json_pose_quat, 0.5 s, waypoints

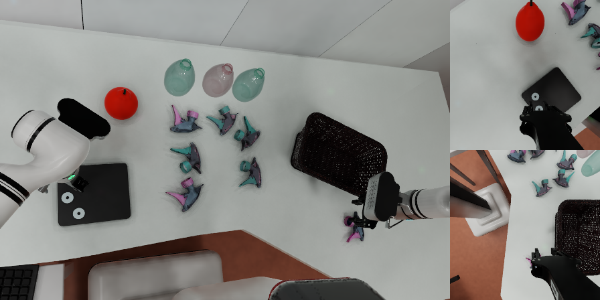R 179 -406 162, 2 -7 -100, 92 -39 4, 40. L 303 275 53, 0 0 -100, -57 -82 0, 32. Camera 158 207 861, 24 -35 -91, -10 -94 34
{"right": {"position": [0.179, -0.406, 0.162], "rotation": [0.035, 0.832, 0.553, -0.012], "gripper": 0.040}, "left": {"position": [0.303, 0.275, 0.053], "rotation": [0.001, 0.954, -0.301, -0.001], "gripper": 0.032}}

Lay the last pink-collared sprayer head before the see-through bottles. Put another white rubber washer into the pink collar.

{"right": {"position": [0.148, -0.511, 0.103], "rotation": [0.065, 0.794, 0.604, -0.027], "gripper": 0.041}}
